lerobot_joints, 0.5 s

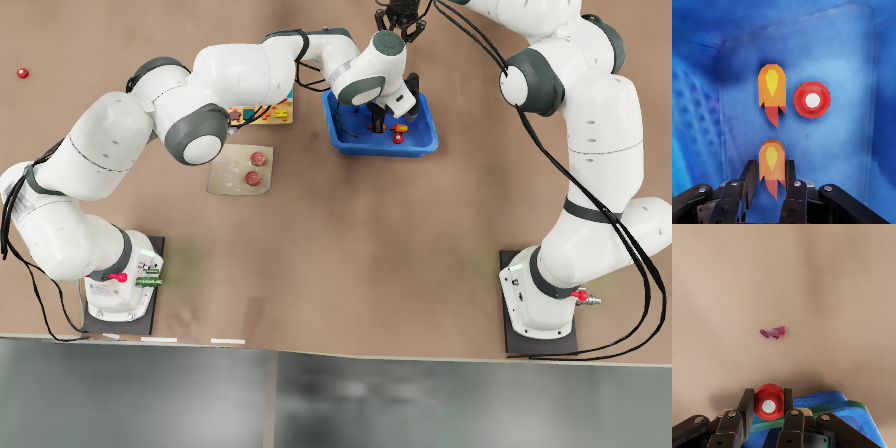R joints 24 49 6 -65 10 100 41, 588 -151 132, -33 9 -94, -27 -96 0, 29. L joints -52 58 -9 -68 9 126 29, 415 -114 19, 0 -1 -100, -100 1 0, 28. Camera -255 -27 1190, 30 1 -95, 4 -100 0
{"right_j1.pos": 24.0, "right_j2.pos": 48.5, "right_j3.pos": 5.8, "right_j4.pos": -65.1, "right_j5.pos": 9.5, "right_j6.pos": 100.0, "right_j7.pos": 40.9, "right_grip.pos": 33, "left_j1.pos": -51.9, "left_j2.pos": 58.1, "left_j3.pos": -8.5, "left_j4.pos": -67.8, "left_j5.pos": 9.4, "left_j6.pos": 126.1, "left_j7.pos": 29.5, "left_grip.pos": 32}

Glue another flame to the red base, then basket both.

{"right_j1.pos": 23.9, "right_j2.pos": 48.6, "right_j3.pos": 5.7, "right_j4.pos": -64.8, "right_j5.pos": 9.4, "right_j6.pos": 99.9, "right_j7.pos": 40.8, "right_grip.pos": 0, "left_j1.pos": -52.1, "left_j2.pos": 55.3, "left_j3.pos": -8.6, "left_j4.pos": -68.4, "left_j5.pos": 9.4, "left_j6.pos": 123.0, "left_j7.pos": 29.3, "left_grip.pos": 36}
